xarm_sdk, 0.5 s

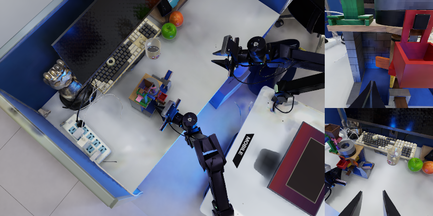R 340 -204 285, 85 26 -46, 29 -96 -1, 28. L 476 40 66, 100 -2 -8, -2 -100 1, 0. Camera 269 337 1332, 14 -23 -96, -86 -50 0
right.set_servo_cartesian([339.9, -204.2, 285.3, -179.0, -62.5, 15.9])
right.set_gripper_position(268)
left.set_servo_cartesian([475.6, 40.2, 66.5, 175.2, -85.2, 3.8])
left.set_gripper_position(0)

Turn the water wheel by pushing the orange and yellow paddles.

right.set_servo_cartesian([339.8, -204.2, 285.5, -178.9, -62.5, 15.8])
right.set_gripper_position(265)
left.set_servo_cartesian([496.0, 14.3, 63.4, 183.0, -85.2, -4.3])
